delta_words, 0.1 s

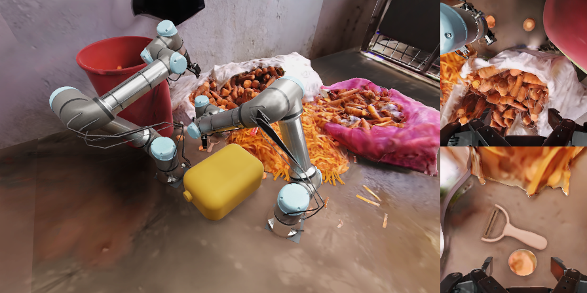R -96 939 961, 0 100 1, 8 1 -100, 88. L -159 575 1119, 22 89 40, -88 1 47, 87. Camera 980, 0 71 70, 100 0 0

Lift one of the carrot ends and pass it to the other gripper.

R left 12 down 10 near 7 cw 1
